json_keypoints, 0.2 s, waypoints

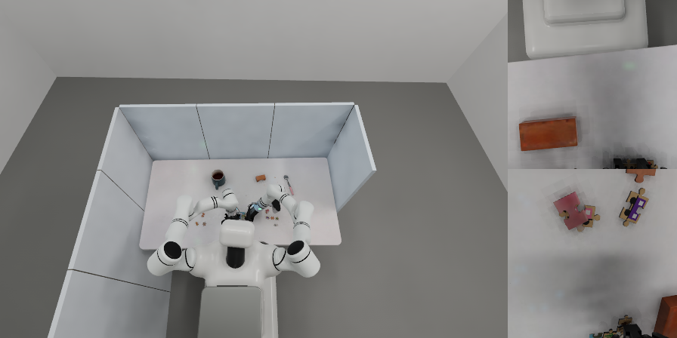R 308 -34 12, -17 47 -86, -98 -4 17, 0. L 302 44 15, 1 0 -100, 6 100 0, 19. Camera -163 -49 1430, 50 -2 -87, 0 -100 2
{"right": {"points": [328.7, -91.0, 115.6, 318.2, -33.9, 10.2, 298.5, -34.7, 13.6]}, "left": {"points": [301.2, 43.7, 134.6, 303.1, 63.2, 14.6, 300.6, 24.1, 14.6]}}

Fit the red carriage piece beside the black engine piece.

{"right": {"points": [328.8, -91.0, 115.7, 318.3, -34.0, 10.2, 298.6, -34.8, 13.6]}, "left": {"points": [300.6, 43.6, 134.4, 302.3, 61.5, 14.3, 300.0, 25.5, 14.4]}}
